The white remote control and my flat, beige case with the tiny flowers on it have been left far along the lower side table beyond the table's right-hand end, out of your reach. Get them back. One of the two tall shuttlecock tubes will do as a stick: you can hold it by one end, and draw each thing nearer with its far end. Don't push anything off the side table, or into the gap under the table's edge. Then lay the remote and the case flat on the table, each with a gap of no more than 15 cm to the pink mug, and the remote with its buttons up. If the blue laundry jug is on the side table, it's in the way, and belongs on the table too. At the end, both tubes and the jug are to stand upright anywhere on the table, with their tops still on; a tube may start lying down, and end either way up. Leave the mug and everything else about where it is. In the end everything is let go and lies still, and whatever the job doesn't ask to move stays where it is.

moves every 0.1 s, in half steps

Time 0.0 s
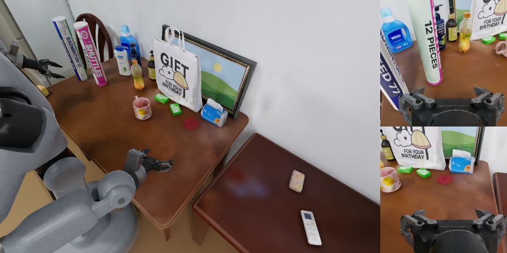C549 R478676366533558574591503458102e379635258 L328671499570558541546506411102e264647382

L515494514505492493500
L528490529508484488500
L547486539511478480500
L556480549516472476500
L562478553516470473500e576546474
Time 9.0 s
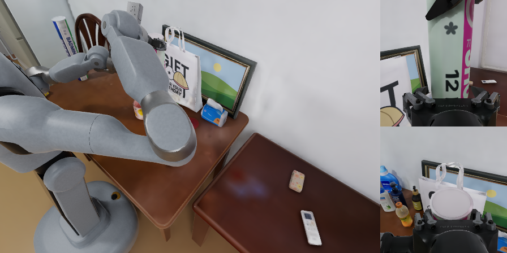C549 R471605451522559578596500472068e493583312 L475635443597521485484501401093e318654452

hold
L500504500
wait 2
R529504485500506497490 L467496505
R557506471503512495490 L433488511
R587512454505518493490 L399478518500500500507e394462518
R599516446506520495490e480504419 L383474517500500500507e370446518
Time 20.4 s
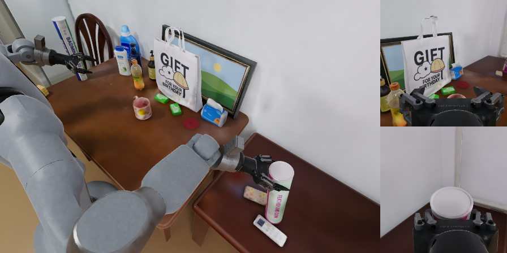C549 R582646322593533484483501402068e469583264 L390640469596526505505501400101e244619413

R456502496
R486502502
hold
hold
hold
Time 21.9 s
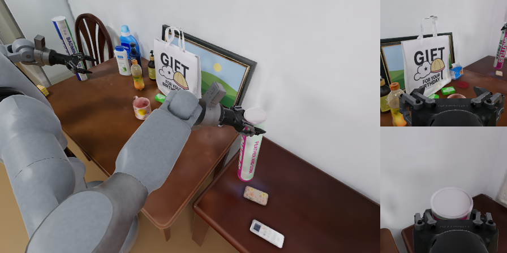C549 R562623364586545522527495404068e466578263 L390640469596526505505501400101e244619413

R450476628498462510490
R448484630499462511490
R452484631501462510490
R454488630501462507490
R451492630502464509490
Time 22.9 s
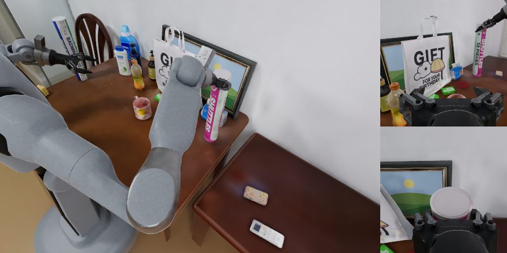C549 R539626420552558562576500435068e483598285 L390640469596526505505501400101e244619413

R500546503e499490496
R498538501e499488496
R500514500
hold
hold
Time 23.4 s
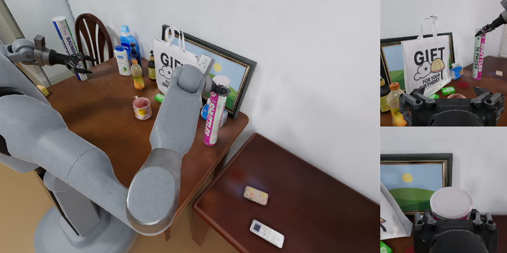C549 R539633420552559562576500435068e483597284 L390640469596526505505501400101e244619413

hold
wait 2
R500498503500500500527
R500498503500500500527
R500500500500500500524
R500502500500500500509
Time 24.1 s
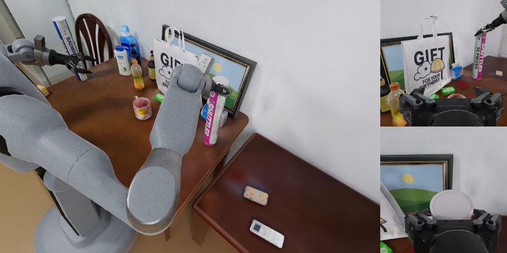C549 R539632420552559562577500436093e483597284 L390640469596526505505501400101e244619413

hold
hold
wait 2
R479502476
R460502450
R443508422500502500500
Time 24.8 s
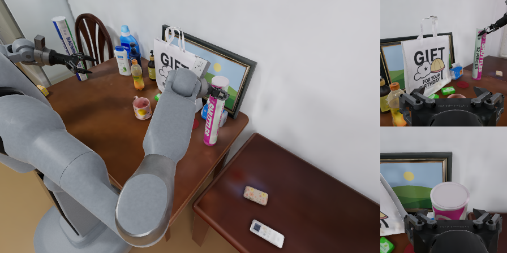C549 R534632413552558562576501435094e479594278 L390640469596526505505501400101e244619413

R434514409498504501500
R458550406497518505500
R488580410497530508500
R506602415495534512500
R517604419495536512500
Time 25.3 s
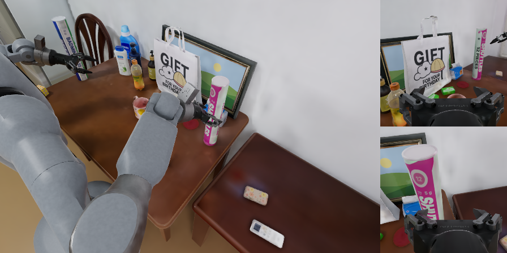C549 R530647391562562548559504420094e470587266 L390640469596526505505501400101e244619413

R528604423495536512500
R535604425496538514500
R546602428496538514500
R552600431495538512500
R560596432495540512500
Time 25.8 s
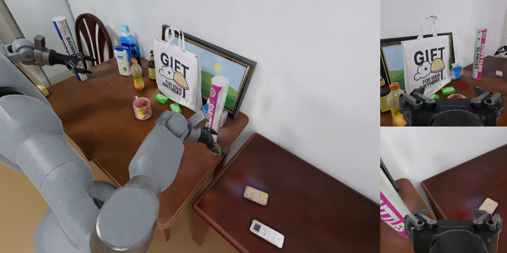C549 R541672373567570524528506404094e474591270 L390640469596526505505501400101e244619413

R561596436498538513500
R566594435496538511500
R566596432495540512500e517560535
R568594438496540511500e514568541
R570594437496540511500
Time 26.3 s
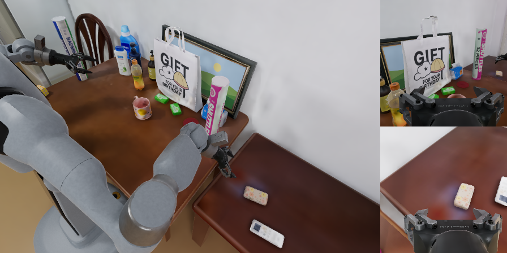C549 R557696358563577499493505400094e479604280 L390640469596526505505501400101e244619413

R575590440496540511500
R583586446496540511500
R593578454496542511493
R599574462498542510493
R563540477500524506495e506548571
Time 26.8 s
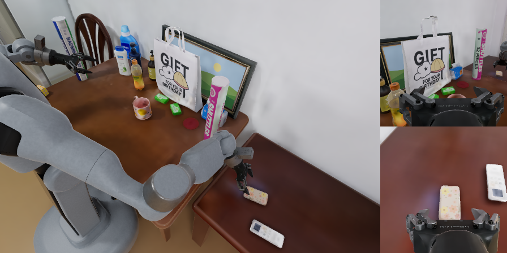C549 R578716347552583478461500408088e483619299 L390640469596526505505501400101e244619413

R521512487500508503500e498522523
R502502493
hold
hold
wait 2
R513528494
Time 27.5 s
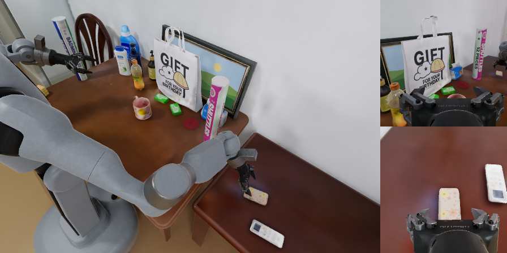C549 R580717346551583478459500409088e483622302 L390640469596526505505501400101e244619413

R525554489
R525564483
R522560483
R515546487
R509534492
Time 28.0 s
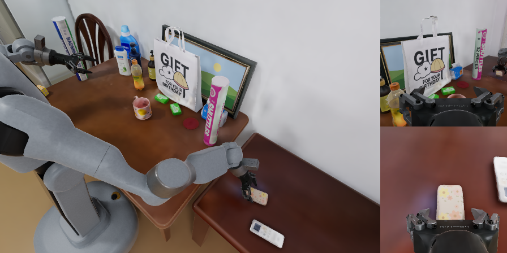C549 R584731344550583477459500409088e482627310 L390640469596526505505501400101e244619413

R506516498
hold
R503496503
R503496503
hold
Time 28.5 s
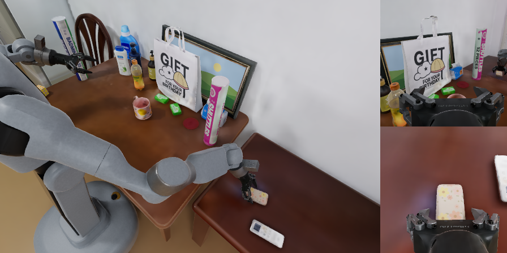C549 R585732343550583477459500409088e482628312 L390640469596526505505501400101e244619413

hold
hold
R500500500499502498460
R500500500499502498460
R498500501500500500460
R500500497500500500460
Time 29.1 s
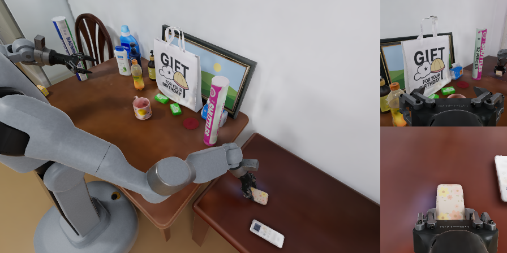C549 R585732344551583477459500409058e482628312 L390640469596526505505501400101e244619413

R500500497500500500460
R500502500500500500460
R500502500500500500460
R493468501
R487434501
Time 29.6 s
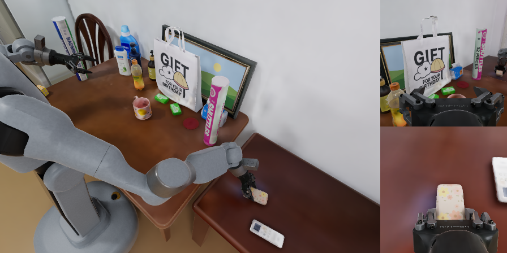C549 R584728343550583476458499409058e482626308 L390640469596526505505501400101e244619413

R483396504
R475380508502498499490
R449390533503482497490
R423410551503470497490e482462418
R395454568501460502490e477476430
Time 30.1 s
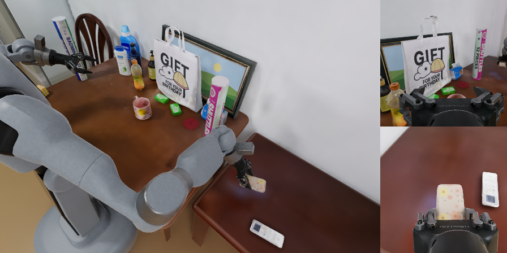C549 R571704348554582483470500404058e481615290 L390640469596526505505501400101e244619413

R385484578501454502490
R381500577498452501490
R381502574498454501490
R381500577501454502490
R383498575500454500490
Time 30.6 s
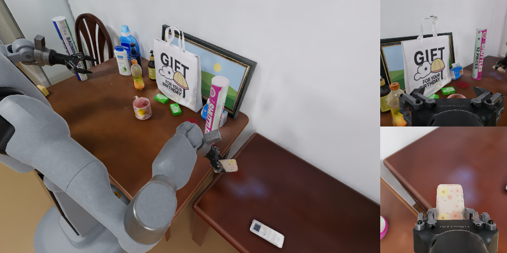C549 R543702368556582506511500401058e478610280 L390640469596526505505501400101e244619413

R381498574498454501490e487506482
R381500577500452503490e487514488
R384498580501454502490
R385496578501456502490
R385496584501454502490
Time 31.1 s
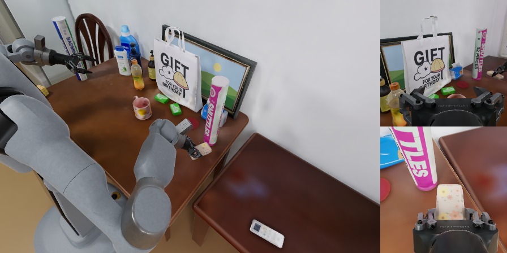C549 R515702387549583528551499414058e476613279 L390640469596526505505501400101e244619413

R389498586501454502490
R393498590500454503490
R398496593500454500490e499550535
R405496601503454500490e501554544
R405502601503456503490
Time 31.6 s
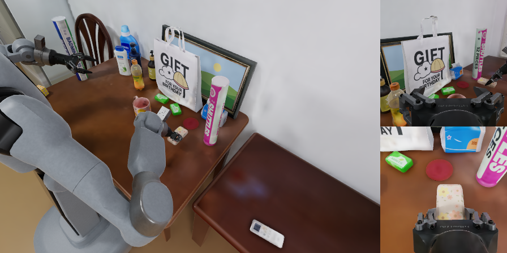C549 R489702410532583545582500443058e477622288 L390640469596526505505501400101e244619413

R413502602500458500490
R415502603500456500490
R427516590501462502490e518518572
R445532571500470500490e518506566
R473550536499484498490
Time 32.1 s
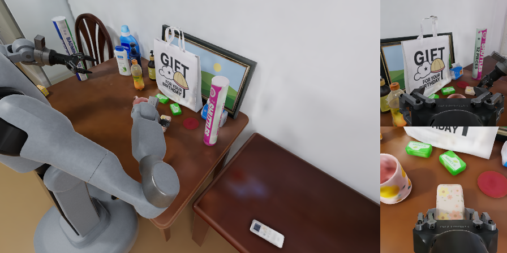C549 R470706432515583554596500473058e480629304 L390640469596526505505501400101e244619413

R492558512
R502554499
R499544498e512486516
R502522499e515480514
R504504499
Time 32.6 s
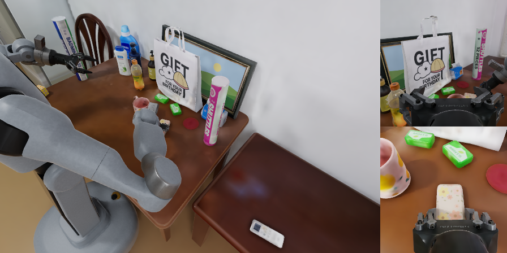C549 R469716433515583554596500474058e481629308 L390640469596526505505501400101e244619413

R504502499
hold
hold
R502500499500500500516
R502500499500500500516
R502502499500500500514
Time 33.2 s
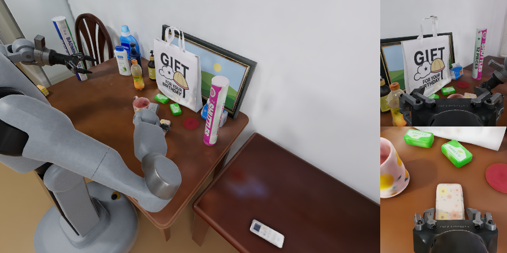C549 R470716433515583553596500473070e481629307 L390640469596526505505501400101e244619413

R500500500500500500505
hold
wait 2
R500466500500500500509
R500432500500500500509
R533422477502512499512
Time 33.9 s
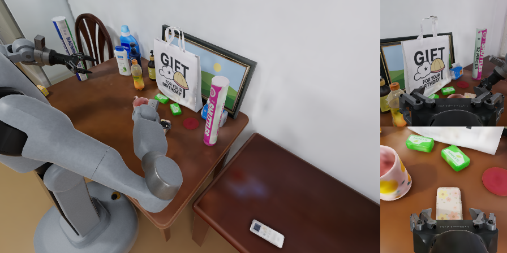C549 R471708431516584553596500472081e482626305 L390640469596526505505501400101e244619413

R559436446502526499507e512444450
R581468422502534499500e505444435
R587488414502534499500
R588504403500538500500
R589504404499538498500
